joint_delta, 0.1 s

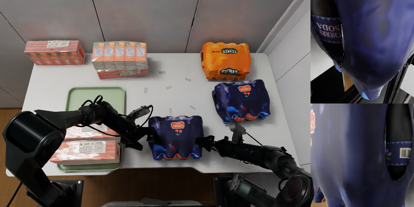R joints -32 78 -9 65 54 -74, 168 -214 101, 34 69 -64, -3 -68 -74, 100. L joints -32 109 -47 -70 54 30, 167 -1 98, -34 -69 -64, 4 -69 73, 100. Camera 2 -2 862, 40 -3 -92, -1 -100 2

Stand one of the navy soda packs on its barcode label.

R517513491508498502500 L494496507484489500500
